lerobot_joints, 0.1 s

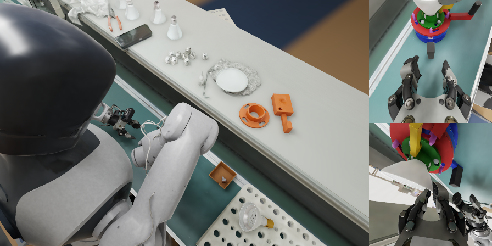R joints 30 -103 -55 -117 -125 -44 18, 326 45 140, 52 29 -80, -78 55 -30, 4. L joints 107 -30 -75 -110 64 -33 -1, 283 198 112, 35 -74 -57, -90 -43 0, 53. Camera 64 -334 1065, 38 35 -85, 68 -74 0
{"right_j1.pos": 30.4, "right_j2.pos": -103.2, "right_j3.pos": -54.9, "right_j4.pos": -116.5, "right_j5.pos": -124.8, "right_j6.pos": -44.2, "right_j7.pos": 17.9, "right_grip.pos": 4, "left_j1.pos": 106.8, "left_j2.pos": -30.4, "left_j3.pos": -74.6, "left_j4.pos": -109.8, "left_j5.pos": 64.2, "left_j6.pos": -33.2, "left_j7.pos": -1.3, "left_grip.pos": 44}

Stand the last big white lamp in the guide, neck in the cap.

{"right_j1.pos": 29.6, "right_j2.pos": -103.5, "right_j3.pos": -55.4, "right_j4.pos": -116.0, "right_j5.pos": -124.9, "right_j6.pos": -44.2, "right_j7.pos": 18.3, "right_grip.pos": 0, "left_j1.pos": 106.8, "left_j2.pos": -30.4, "left_j3.pos": -74.6, "left_j4.pos": -109.8, "left_j5.pos": 64.2, "left_j6.pos": -33.2, "left_j7.pos": -1.3, "left_grip.pos": 45}
